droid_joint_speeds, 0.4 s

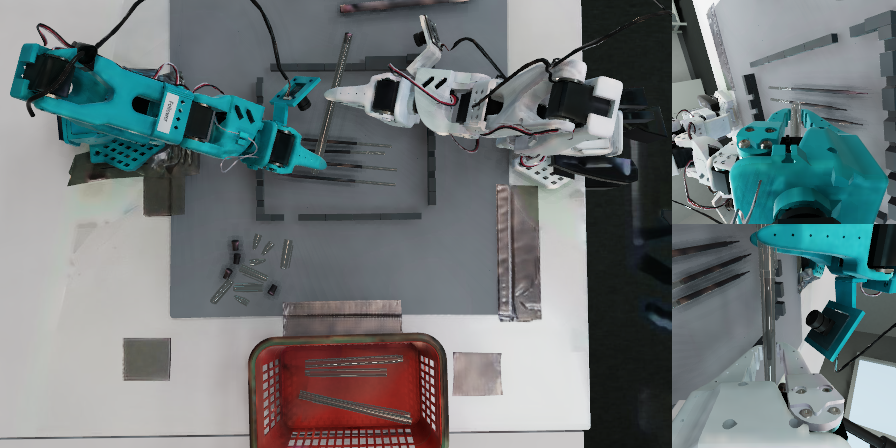R joints 12 -14 80 -41 3, 36 4 61, 14 90 -41, 6 41 91, 9. L joints 18 -41 76 7 1, -43 16 57, -15 -72 -67, 15 66 -74, 9. Camera -117 -19 865, 1 2 -100, 5 -100 -2

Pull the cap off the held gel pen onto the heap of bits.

[0.01, 0.07, 0.01, -0.14, -0.01, 1.00, 0.12, -0.02, 0.02, -0.02, 0.11, 1.00]
